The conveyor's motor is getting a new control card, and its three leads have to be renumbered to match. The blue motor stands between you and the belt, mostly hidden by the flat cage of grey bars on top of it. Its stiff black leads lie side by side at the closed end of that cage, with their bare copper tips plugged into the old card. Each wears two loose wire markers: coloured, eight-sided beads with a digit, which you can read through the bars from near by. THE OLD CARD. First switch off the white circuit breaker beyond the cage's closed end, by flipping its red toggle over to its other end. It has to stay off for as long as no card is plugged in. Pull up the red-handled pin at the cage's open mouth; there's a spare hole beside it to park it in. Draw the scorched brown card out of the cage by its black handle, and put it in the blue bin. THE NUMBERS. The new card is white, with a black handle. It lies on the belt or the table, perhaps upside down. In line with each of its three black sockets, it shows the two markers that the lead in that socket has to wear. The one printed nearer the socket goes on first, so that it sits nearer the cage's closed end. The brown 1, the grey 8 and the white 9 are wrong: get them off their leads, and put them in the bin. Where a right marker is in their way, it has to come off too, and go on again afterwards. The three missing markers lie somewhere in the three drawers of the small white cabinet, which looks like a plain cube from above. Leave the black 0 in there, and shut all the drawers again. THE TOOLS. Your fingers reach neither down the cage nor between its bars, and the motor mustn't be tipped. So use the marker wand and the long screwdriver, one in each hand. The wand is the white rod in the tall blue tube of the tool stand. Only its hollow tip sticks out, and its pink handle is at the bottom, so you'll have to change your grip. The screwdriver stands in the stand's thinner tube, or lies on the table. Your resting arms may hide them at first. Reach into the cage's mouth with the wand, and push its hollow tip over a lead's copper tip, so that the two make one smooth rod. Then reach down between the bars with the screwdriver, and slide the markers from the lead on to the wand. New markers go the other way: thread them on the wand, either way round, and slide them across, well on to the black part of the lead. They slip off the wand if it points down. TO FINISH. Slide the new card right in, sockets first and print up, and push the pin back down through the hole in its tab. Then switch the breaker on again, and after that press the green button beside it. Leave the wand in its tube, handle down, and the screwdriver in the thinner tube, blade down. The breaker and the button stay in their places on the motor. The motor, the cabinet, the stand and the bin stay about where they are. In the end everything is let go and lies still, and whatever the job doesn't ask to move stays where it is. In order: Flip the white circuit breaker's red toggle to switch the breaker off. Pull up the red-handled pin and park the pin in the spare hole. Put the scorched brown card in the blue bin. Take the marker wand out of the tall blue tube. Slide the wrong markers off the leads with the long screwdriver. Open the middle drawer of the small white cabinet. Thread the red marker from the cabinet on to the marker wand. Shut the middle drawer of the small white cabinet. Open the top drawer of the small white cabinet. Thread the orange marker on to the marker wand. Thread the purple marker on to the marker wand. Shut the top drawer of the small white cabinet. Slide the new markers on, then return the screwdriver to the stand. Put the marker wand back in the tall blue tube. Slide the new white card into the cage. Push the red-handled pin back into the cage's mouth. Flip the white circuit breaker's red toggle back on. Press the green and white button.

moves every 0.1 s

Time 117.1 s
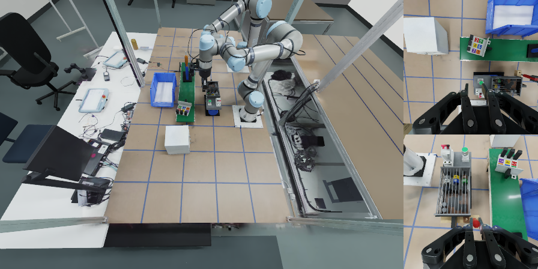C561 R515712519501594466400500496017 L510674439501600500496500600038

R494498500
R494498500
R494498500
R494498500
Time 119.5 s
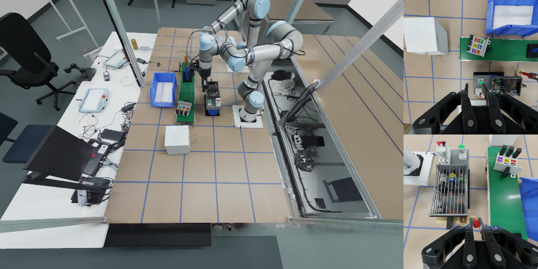C561 R512715519501594465400500496017 L510674439501600500496500600038

R500503500
R500503500
R500504500
R500504500
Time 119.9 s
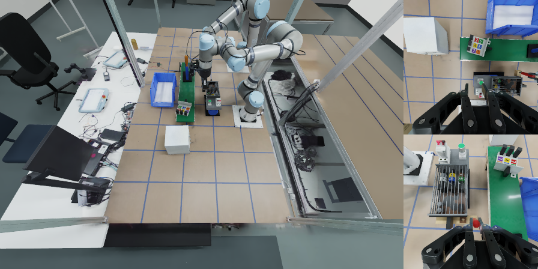C561 R512715519501594465400500496017 L510674439501600500496500600038

R500504500
R500504500
R500503500
R500503500
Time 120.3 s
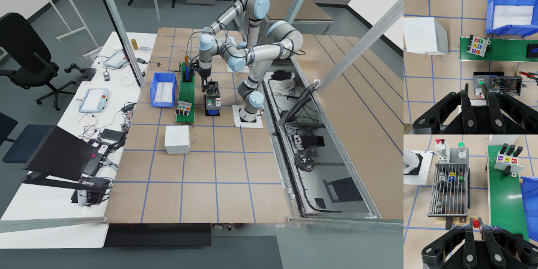C561 R512716519501594465400500496017 L510674439501600500496500600038

R500503500
R500504500
R500504500
R500504500
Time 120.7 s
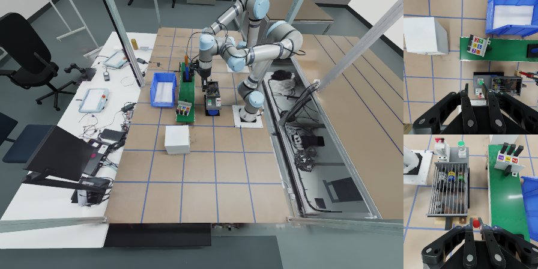C561 R512717519501594465400500496017 L510674439501600500496500600038

R500504500
R500504500
R500503500
R500503500
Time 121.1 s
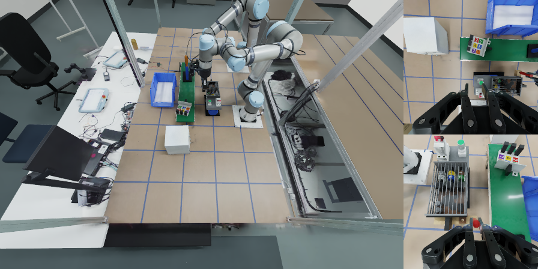C561 R512718519501594465400500496017 L510674439501600500496500600038

R500503500
R500504500
R500504500
R500504500
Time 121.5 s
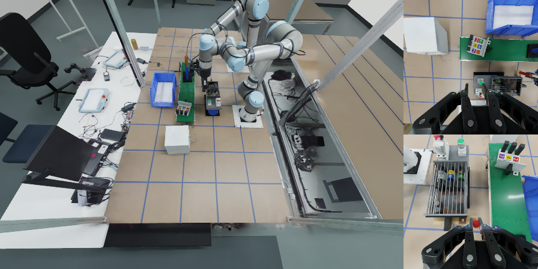C561 R512719519501594465400500496017 L510674439501600500496500600038

R500504500
R500504500
R500503500
R500502500
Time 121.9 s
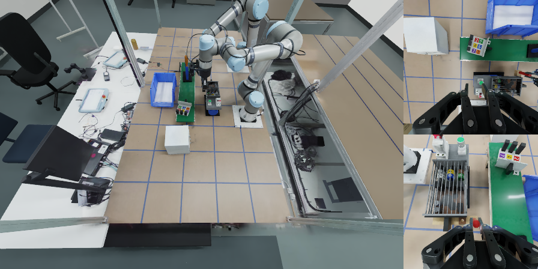C561 R512720519501594465400500496017 L510674439501600500496500600038

hold
hold
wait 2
R500500500501500500521
R500500500501500500521
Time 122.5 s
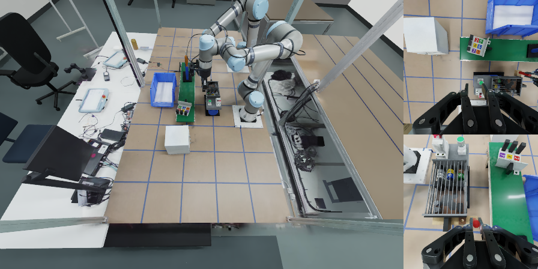C561 R512720519501594465400500496017 L510674439501600500496500600038

R500500500501500500521
R500499500500500500521
R500499500500500500519
hold
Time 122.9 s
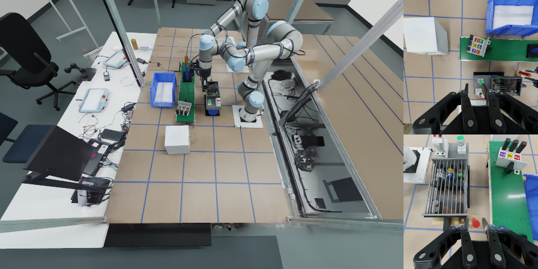C561 R512721519501594466400500496038 L510674439501600500496500600038

hold
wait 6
R500490507
R500481514
R500477517
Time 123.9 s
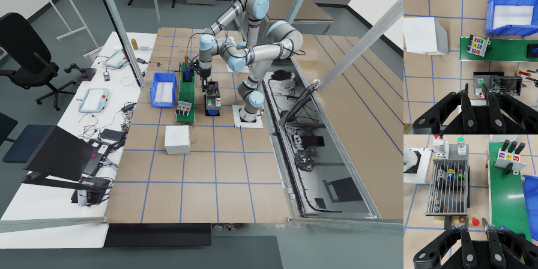C561 R512718520501594466400500496038 L510674439501600500496500600038

R501475519
R503480515
R505485512
R509491508
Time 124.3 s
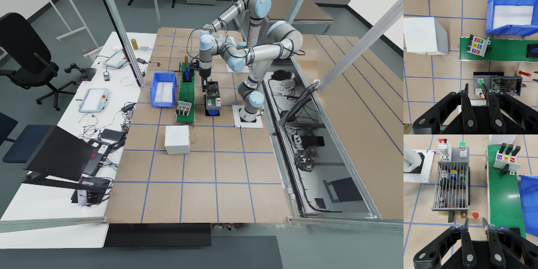C561 R513713524501594466400499496038 L510674439501600500496500600038

R514496506
R518501504
R521503503
R523504502
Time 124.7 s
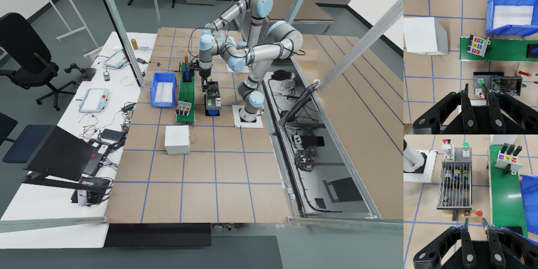C561 R515712525501594466400500496038 L510674439500600500496500600038

R524504502
R525504502
R525504503
R525505503
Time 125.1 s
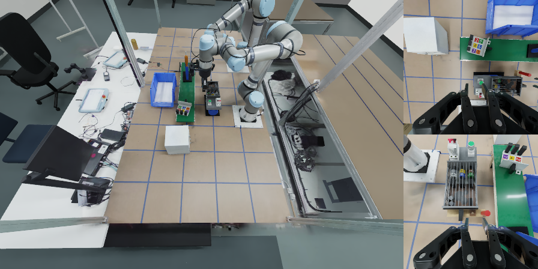C561 R522713526501594466400500496038 L510674439500600500496500600038

R525505503
R524505502
R524506502
R521508500
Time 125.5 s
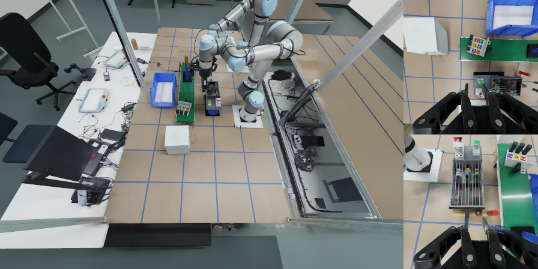C561 R527714526501594466400500496038 L510674439500600500496500600038

R519510499
R516513498
R513515497
R509513497
